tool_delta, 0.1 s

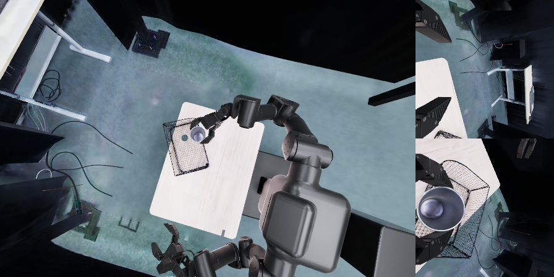R -64 902 102, -59 68 -43, -58 1 81, 84. L -266 926 -399, -70 56 44, 53 0 85, 108. Camera 1154, 0 100 10, 100 0 0

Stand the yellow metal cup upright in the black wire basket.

R521495530501500498489
